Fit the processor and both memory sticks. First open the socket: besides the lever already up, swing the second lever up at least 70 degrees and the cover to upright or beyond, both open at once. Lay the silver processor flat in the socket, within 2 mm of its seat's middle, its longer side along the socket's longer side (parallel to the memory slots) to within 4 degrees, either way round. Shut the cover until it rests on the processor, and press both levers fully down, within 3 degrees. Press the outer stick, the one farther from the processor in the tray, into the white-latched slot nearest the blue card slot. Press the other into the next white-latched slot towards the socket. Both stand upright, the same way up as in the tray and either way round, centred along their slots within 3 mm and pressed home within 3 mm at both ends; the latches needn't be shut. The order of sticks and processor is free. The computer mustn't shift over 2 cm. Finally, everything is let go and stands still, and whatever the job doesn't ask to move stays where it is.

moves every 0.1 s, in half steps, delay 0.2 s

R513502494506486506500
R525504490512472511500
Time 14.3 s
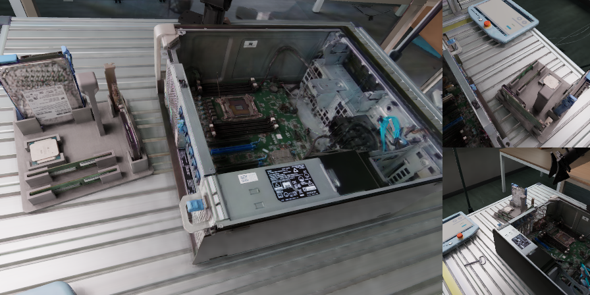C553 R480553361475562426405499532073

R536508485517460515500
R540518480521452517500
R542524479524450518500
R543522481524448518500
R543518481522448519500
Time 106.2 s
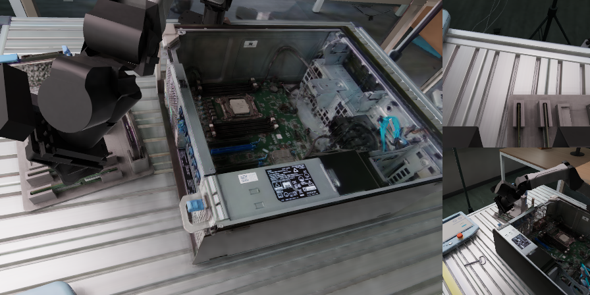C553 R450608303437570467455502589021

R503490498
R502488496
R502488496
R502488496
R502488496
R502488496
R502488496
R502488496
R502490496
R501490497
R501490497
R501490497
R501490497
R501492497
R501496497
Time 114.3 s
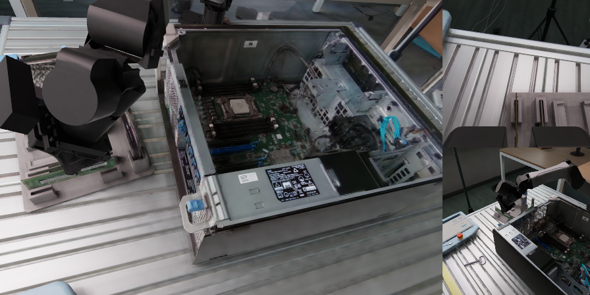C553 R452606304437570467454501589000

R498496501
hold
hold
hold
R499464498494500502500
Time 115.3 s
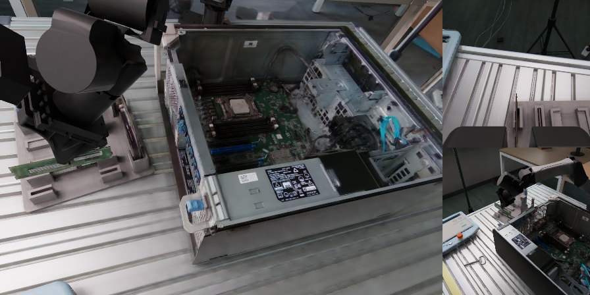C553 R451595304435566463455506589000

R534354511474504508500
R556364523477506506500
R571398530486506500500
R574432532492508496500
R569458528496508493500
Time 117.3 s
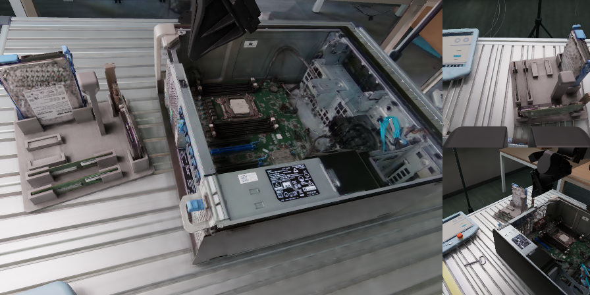C553 R497560327432565466462509592000

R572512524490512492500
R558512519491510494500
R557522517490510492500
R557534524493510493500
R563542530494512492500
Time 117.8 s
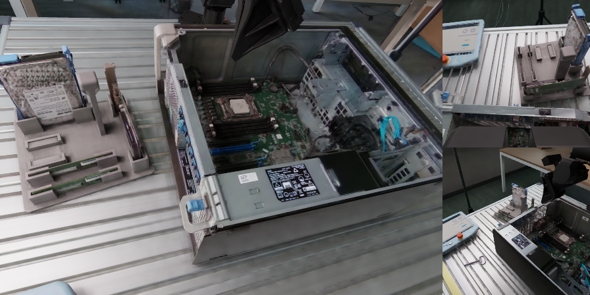C553 R511560331434565463464515592000

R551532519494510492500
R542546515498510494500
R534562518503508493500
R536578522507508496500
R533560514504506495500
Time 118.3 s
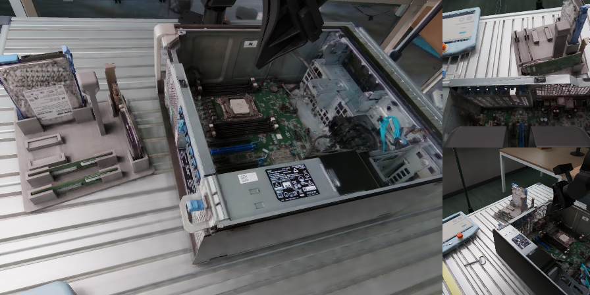C553 R520567336434567465468518593000

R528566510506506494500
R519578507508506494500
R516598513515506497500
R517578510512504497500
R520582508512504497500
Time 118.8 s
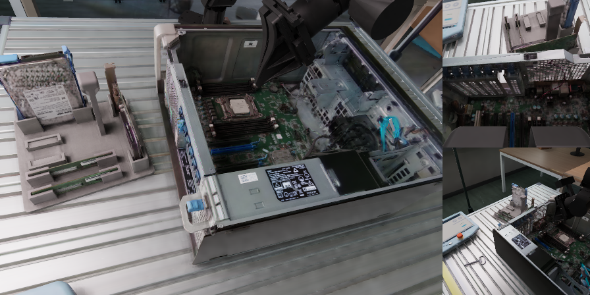C553 R524578340433568469470515594000

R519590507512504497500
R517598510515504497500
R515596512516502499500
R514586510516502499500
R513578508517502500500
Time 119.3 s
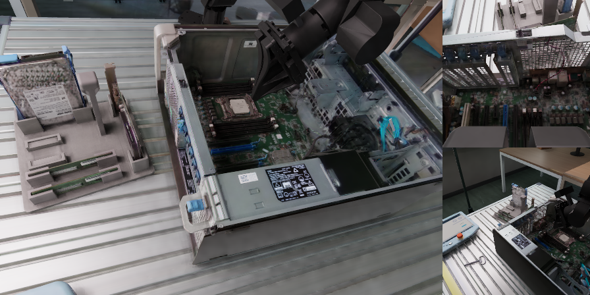C553 R526588341434569471472513595000

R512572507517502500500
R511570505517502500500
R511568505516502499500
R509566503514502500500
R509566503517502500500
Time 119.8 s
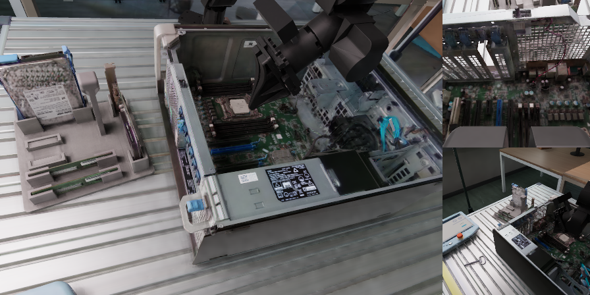C553 R526594342433570474472509595000

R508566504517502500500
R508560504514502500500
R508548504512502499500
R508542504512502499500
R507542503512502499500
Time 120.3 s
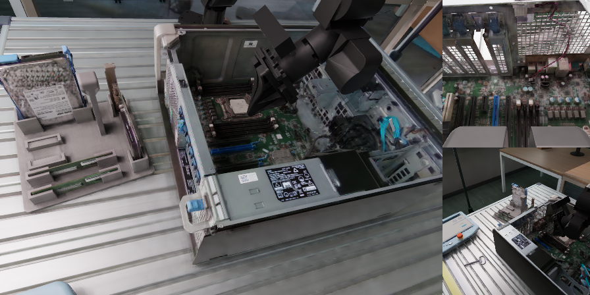C553 R526599342433570476472506596000

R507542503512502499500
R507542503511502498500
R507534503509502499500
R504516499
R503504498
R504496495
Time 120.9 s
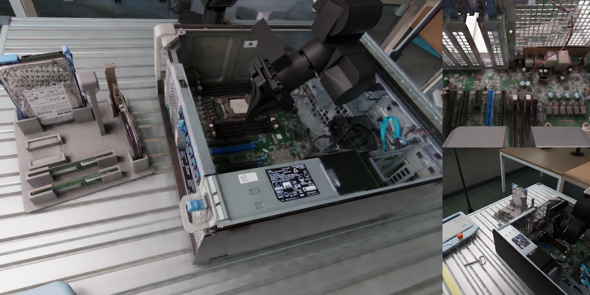C553 R527604343433571480472501596000

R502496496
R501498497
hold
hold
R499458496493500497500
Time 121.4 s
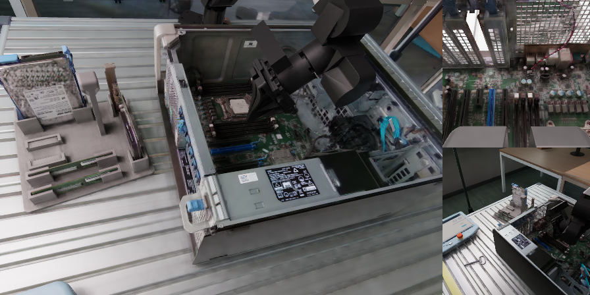C553 R527604342433572480473502596000

R498418489487498494500
R493378483484498494500
R488346479484496494500
R475330471477494494500
R459332465469494494500
R424358462479494497514
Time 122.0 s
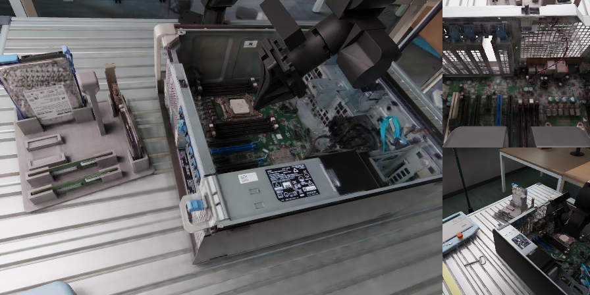C553 R528590340434572477472504596000

R398380460489492505507
R389418464500492507508
R396450471508490509500
R408480475514488510506
R443502483516488509500
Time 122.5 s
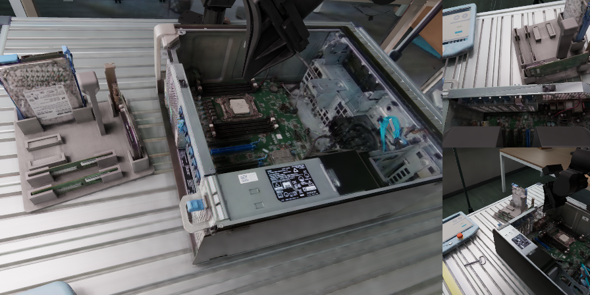C553 R514566330437570467471519594008

R442508479512488507504
R437504470505488504500
R420498467502490503500
R432502485508492504500
R434508484509492506506
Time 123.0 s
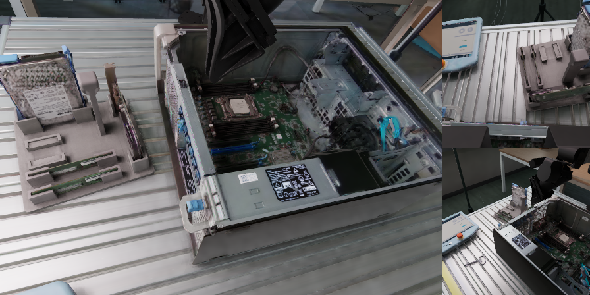C553 R500564323436569465467517593014

R433512472505490504506
R426514465503490505500
R437512482505492504500
R437520482508492504500
R437526477508490504500
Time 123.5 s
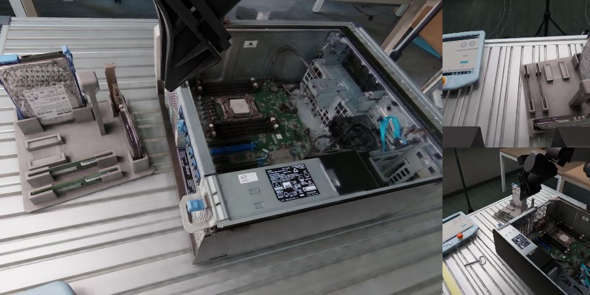C553 R486565317436567463464517592019

R427538470508490504500
R440534482509492503500
R442538486509492503500
R442540479508492504500
R436552476508492504500
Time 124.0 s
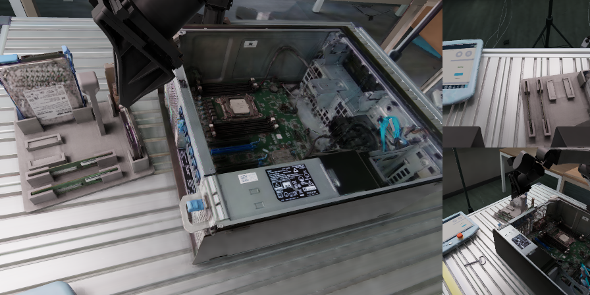C553 R474569312436566462461515591019

R446552488511494502500
R448560491513494501500
R451564487513492501500
R444576482513492501500
R454566492513494501500
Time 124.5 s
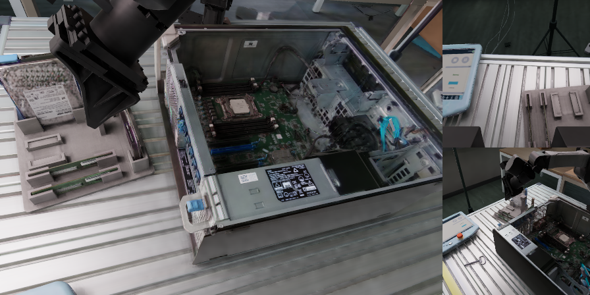C553 R464576307436565460459514590019

R458568495513494501500
R461566492510494501500
R462576494512494499500
R468578502516496499500
R473578506518496498500
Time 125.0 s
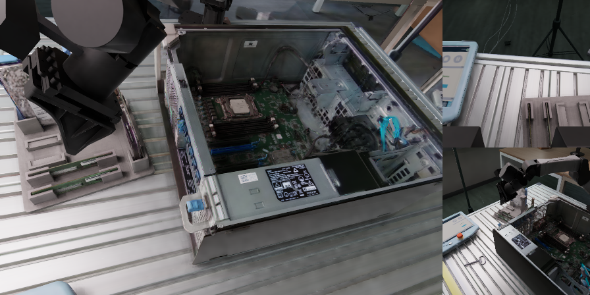C553 R457587302437566460456512589019

R479564505513496498500
R483548500509498499500
R483534500
R480528499504498499500
R481524501
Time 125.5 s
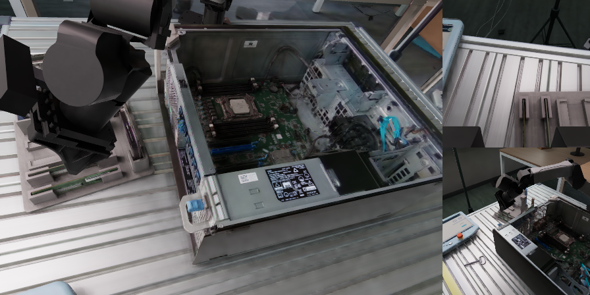C553 R455600302439571465455505589019

R479526502
R481526503
R482528505506500501500
R484534508509500499500
R485534510509500499500
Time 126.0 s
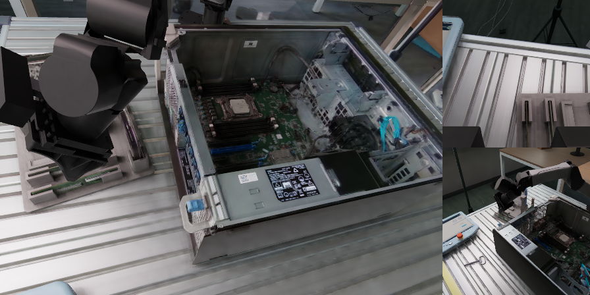C553 R454602301439571464454506589019

R485524510507500500500
R485510510
R484504508
R484504508
R484504508
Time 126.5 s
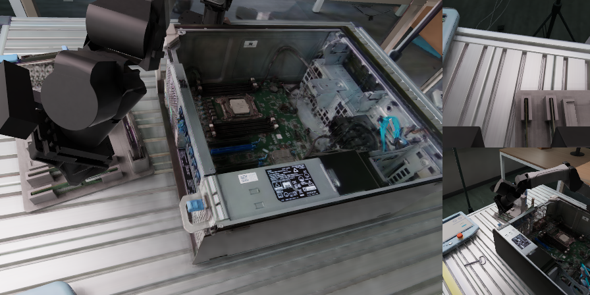C553 R454606301440572465454504589019

R486504507
R492504506
R499504503
R503504501
R504504499
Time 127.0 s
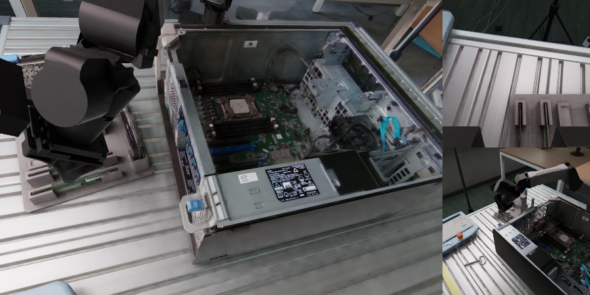C553 R451606302439572466454503589019

R504504499
R504504499
R504504499
R503504501
R503504501
R503504501
R503504501
R501504502
hold
hold
hold
R501504502
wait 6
R500514500502500499500
R501526502504500499500
R502530503
R502532503506500498500
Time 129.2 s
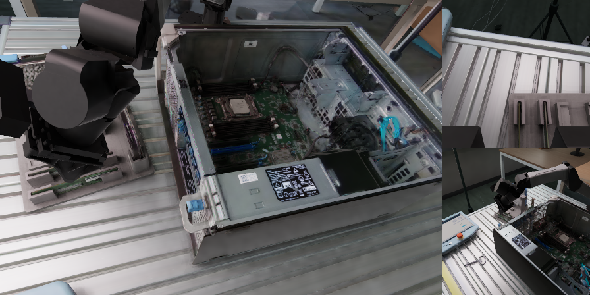C553 R451607303439572467454502589019

R502528503
R501520502
R500508500502500499500
R500508500
R502508499502500499500
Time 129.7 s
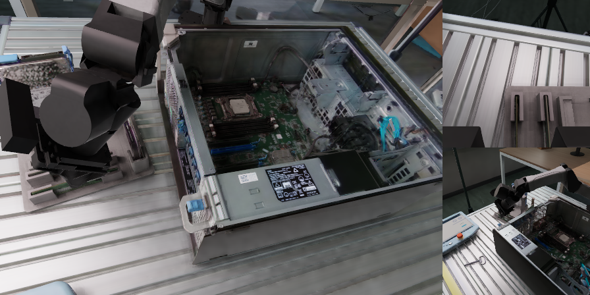C553 R452613304440574470454499589019

R502510499
R501510497502500499500
R501506497
hold
R498490494
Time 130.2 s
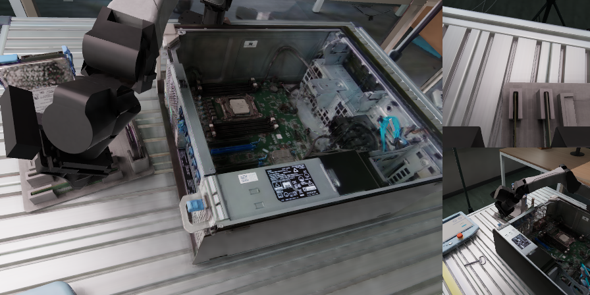C553 R452616304441575471454498589019

R498482494
R499482491
R499482491
R499484491
R499490496
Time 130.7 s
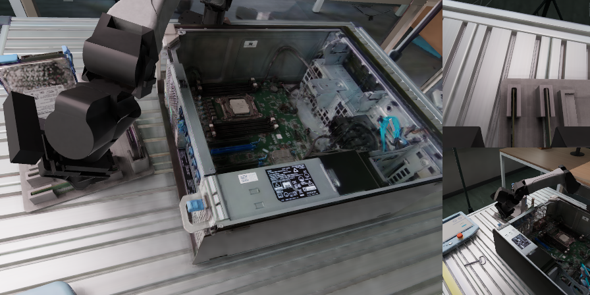C553 R452618305441576472454497589019

R501494497
R501494497
R501494497
R501494497
R499496498
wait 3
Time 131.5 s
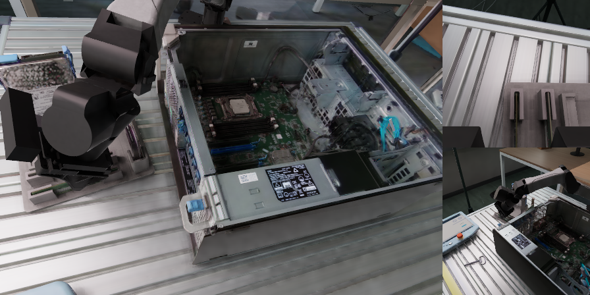C553 R452616304441575471454498589019

R500498500500500500481
R500498500500500500480
R500498500500500500494
hold
hold
hold
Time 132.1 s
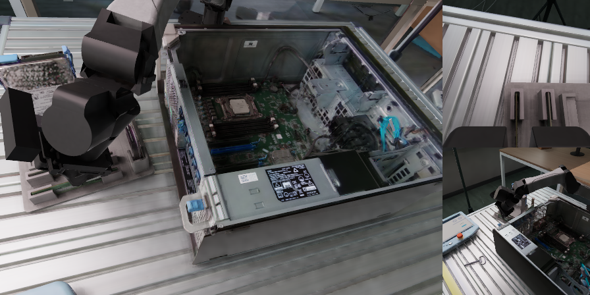C553 R452616304441575471454498589000

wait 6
R500486500498500501500
R500470500497500502500
R500456500494500502500
R500440500491500504500
R500422500488500503500
R500404500484500506500
R500384500482500505500
R500378500480500506500
R501406502484500506500
